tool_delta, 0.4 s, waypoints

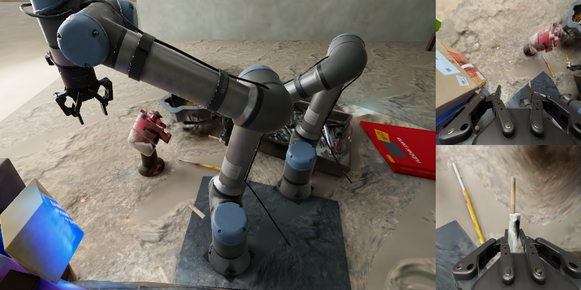R 47 806 1044, -4 100 2, 54 1 84, 28. L -353 378 614, -9 99 14, 76 -2 65, 61. Camera 892, -1 62 79, 100 1 0

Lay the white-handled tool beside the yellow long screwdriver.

R506436541501500474490 L500500500500500500501
